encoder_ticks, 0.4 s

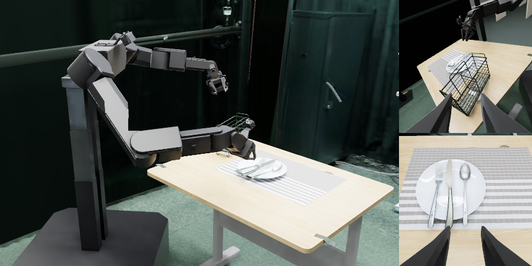R joints -45 30 41 -67 -48 30 46, 587 -155 125, 48 55 -68, 76 -65 0, 39. L joints 50 -64 -52 65 0 -65 61, 444 372 234, 25 -95 -21, -93 -18 -32, 36. Camera 560 -1767 802, -10 93 -34, 99 10 0
1536,2384,2514,1283,1500,2386,2570,39,2620,1317,1458,2785,2045,1307,2747,36

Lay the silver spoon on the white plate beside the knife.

done
